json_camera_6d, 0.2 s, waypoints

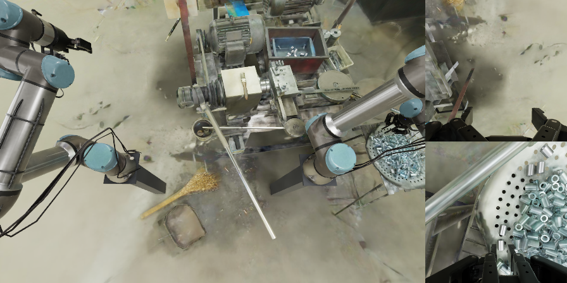R 958 -66 1160, -6 38 92, 43 84 -32, 20. L -521 -357 824, 2 -13 99, -100 -3 2, 88. Camera 1846, -2 -34 -94
{"right": {"position": [0.958, -0.066, 1.160], "rotation": [0.899, -0.382, 0.213, 0.434, 0.842, -0.321], "gripper": 0.020}, "left": {"position": [-0.521, -0.357, 0.824], "rotation": [-0.025, 0.991, 0.128, -1.000, -0.027, 0.016], "gripper": 0.088}}

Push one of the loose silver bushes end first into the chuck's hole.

{"right": {"position": [0.958, -0.060, 1.176], "rotation": [0.889, -0.402, 0.221, 0.455, 0.832, -0.317], "gripper": 0.020}, "left": {"position": [-0.521, -0.357, 0.824], "rotation": [-0.025, 0.991, 0.128, -1.000, -0.027, 0.016], "gripper": 0.088}}
